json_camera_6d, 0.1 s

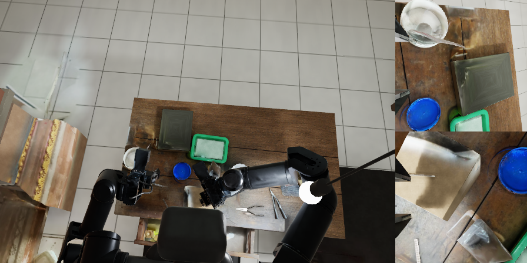R 52 279 1246, -1 36 93, 90 -41 17, 42. L -197 156 1231, 11 -19 97, 97 22 -7, 61. Camera 1348, 1 -36 -93
{"right": {"position": [0.052, 0.279, 1.246], "rotation": [-0.443, -0.838, 0.318, 0.897, -0.409, 0.170], "gripper": 0.042}, "left": {"position": [-0.197, 0.156, 1.231], "rotation": [0.206, -0.955, -0.213, 0.972, 0.224, -0.066], "gripper": 0.061}}

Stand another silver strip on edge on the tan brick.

{"right": {"position": [0.089, 0.266, 1.242], "rotation": [-0.466, -0.829, 0.308, 0.885, -0.433, 0.172], "gripper": 0.060}, "left": {"position": [-0.190, 0.172, 1.254], "rotation": [0.242, -0.967, -0.075, 0.967, 0.246, -0.062], "gripper": 0.060}}
